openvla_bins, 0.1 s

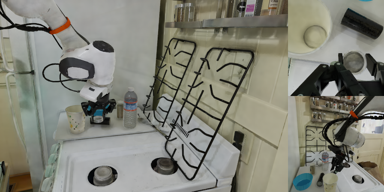R -200 94 853, -21 74 64, 91 -10 41, 44. Camera 460, 5 -95 -32

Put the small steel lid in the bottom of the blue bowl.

126 123 139 129 122 126 12
